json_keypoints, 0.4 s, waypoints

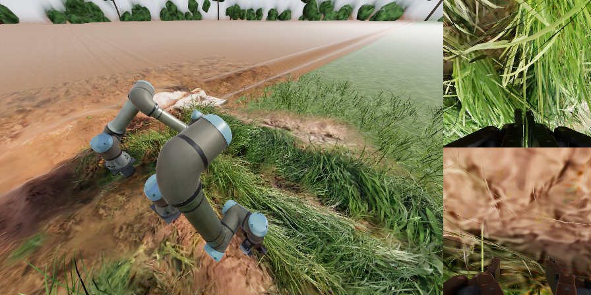R 107 -779 95, -3 -11 -99, 26 96 -12, 55. L 714 -191 225, 57 -47 -67, 75 64 18, 6. Camera -82 -706 969, 58 39 -71, 55 -83 0
{"right": {"points": [110.8, -765.0, 214.0, 97.8, -814.5, 99.2, 117.0, -742.8, 90.4]}, "left": {"points": [646.0, -134.1, 305.7, 723.8, -182.5, 227.0, 704.1, -199.4, 222.3]}}

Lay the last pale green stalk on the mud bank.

{"right": {"points": [110.9, -765.0, 214.0, 97.8, -814.6, 99.2, 117.2, -742.7, 90.4]}, "left": {"points": [650.4, -160.4, 381.2, 726.0, -211.0, 302.2, 711.0, -223.8, 298.7]}}
